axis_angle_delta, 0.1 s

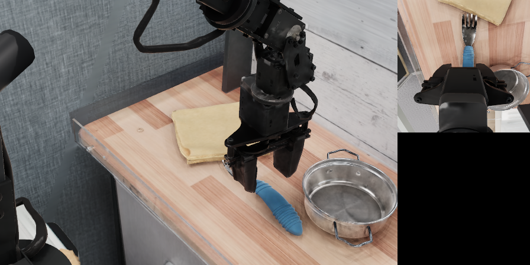R 279 5 51, -2 -2 -100, 99 -14 -2, 37. Camera -57 -304 450, 49 62 -61, 78 -63 0

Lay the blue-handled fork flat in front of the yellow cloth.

position: 0.2 0.2 -0.5; rotation: 0.26 -0.76 -0.60 0.8; gripper: 3.7
